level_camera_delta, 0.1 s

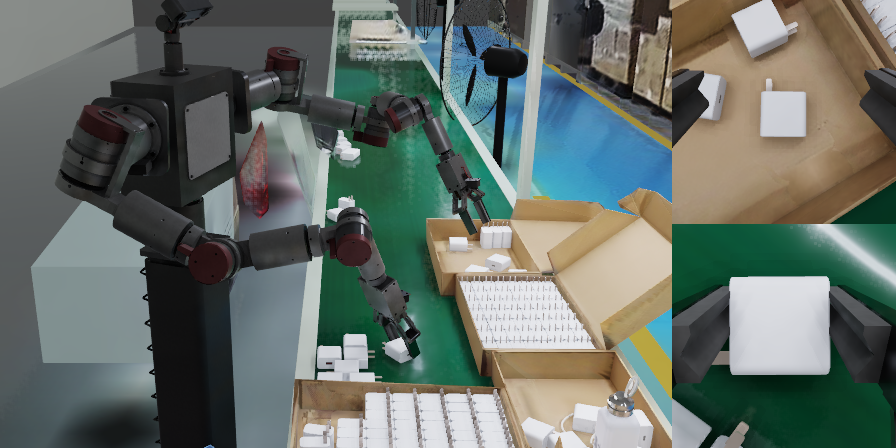R 148 837 1521, 33 91 25, 59 1 -81, 48. L 373 713 1915, 43 86 -25, -50 0 -86, 81. Camera 857, 0 34 94, 100 0 0

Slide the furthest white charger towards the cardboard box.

R499489500500500500455 L499503501501500500502
